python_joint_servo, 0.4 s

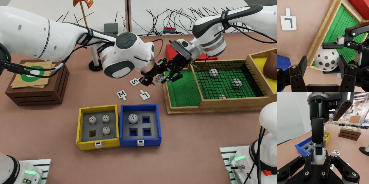R joints -41 39 66 -127 38 128 -126, 386 -138 194, -45 79 -41, 87 49 0, 49. L joints -36 27 -24 -108 26 160 -107, 378 -126 202, 25 -42 -87, 43 -76 49, 63. Camera -195 7 869, 60 -4 -80, -7 -100 0
right.servo_j([-0.722, 0.689, 1.160, -2.220, 0.667, 2.241, -2.197])
right.gripper.move(0.049)
left.servo_j([-0.625, 0.470, -0.416, -1.886, 0.452, 2.797, -1.866])
left.gripper.move(0.063)

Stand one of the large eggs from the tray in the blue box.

right.servo_j([-0.721, 0.689, 1.159, -2.220, 0.668, 2.241, -2.197])
right.gripper.move(0.048)
left.servo_j([-0.645, 0.536, -0.398, -1.827, 0.466, 2.805, -1.868])
